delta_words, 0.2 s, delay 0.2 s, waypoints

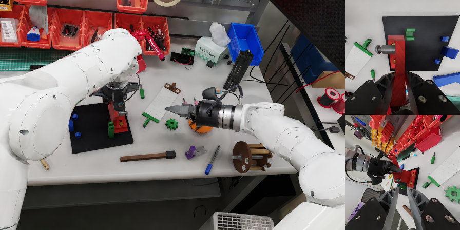R 125 708 544, -90 34 28, 44 78 45, 18. L -57 761 605, -8 96 26, -95 0 -31, 12. Camera 858, 15 79 60, 98 -18 0

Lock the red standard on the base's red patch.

R right 0 tipaway 0 open 1 L right 2 down 6 near 1 tipaway 0 close 12
